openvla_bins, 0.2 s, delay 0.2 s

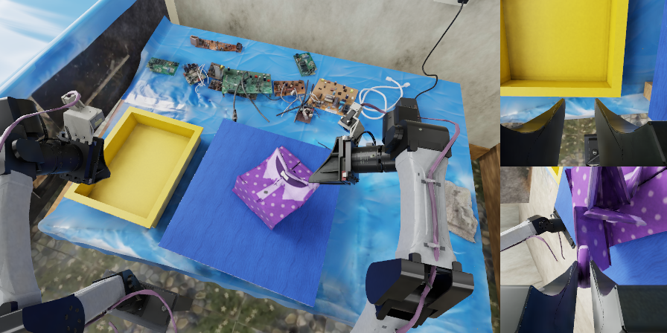R 151 26 613, -82 5 56, 56 23 80, 12. L -354 9 622, 19 -8 98, 95 28 -16, 29. Camera 814, 0 -47 -88

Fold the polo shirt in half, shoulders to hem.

136 127 144 119 121 138 0 128 128 128 128 128 128 87
